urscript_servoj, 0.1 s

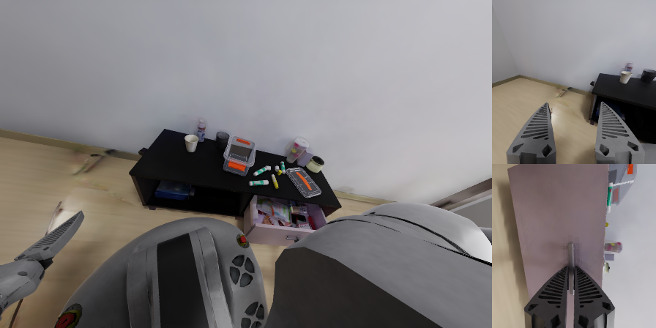R joints -118 -8 18 -81 -54 8 -50, 48 -556 189, 81 -51 -30, 25 -16 95, 13. L joints 128 -3 -7 -163 -4 17 -5, 327 259 433, 92 1 -39, 1 -100 0, 119. Base. Head -31 47. Camera 45 -6 873, 56 -50 -66, -43 -86 28
servoj([-2.0594, -0.1363, 0.3084, -1.4139, -0.9354, 0.1419, -0.8792]) # right
rq_move(227) # right
servoj([2.2427, -0.0561, -0.1275, -2.8423, -0.0767, 0.2992, -0.0875]) # left
rq_move(3) # left
set_base([0.000, 0.000, 0.0000])
set_head([-0.5484, 0.8273])

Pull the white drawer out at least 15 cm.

servoj([-2.0684, -0.1074, 0.3248, -1.3899, -0.9740, 0.1734, -0.9044]) # right
rq_move(255) # right
set_base([0.000, 0.000, 0.0001])
set_head([-0.5474, 0.8264])
